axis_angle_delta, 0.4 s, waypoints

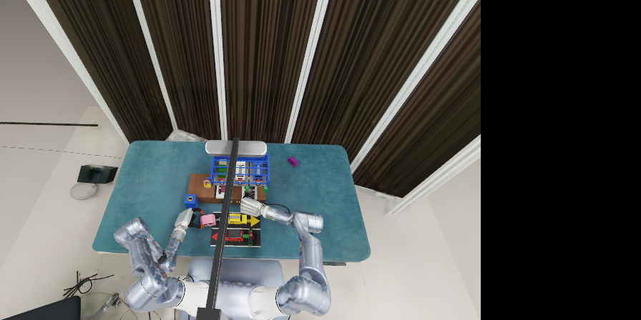R 466 -54 85, 50 1 -86, -2 100 0, 16, tips -19 99 102, -38 115 130, -34 77 77, -48 82 64, -65 80 58. L 364 177 57, 18 -79 -59, 98 21 0, 56, tips -4 90 126, 11 135 149, 13 82 72, 32 78 72, 49 80 66. Camera -93 -35 1273, 56 3 -82, 5 -100 0

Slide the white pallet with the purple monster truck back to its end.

right position: 0.0 -2.3 0.0; rotation: -0.46 0.08 0.89 0.2; gripper: 0.0; thumb: 0.0 0.0 0.0
left position: 0.0 0.0 0.0; gripper: 6.1; thumb: 0.0 0.0 0.0; index: 0.0 0.0 0.0
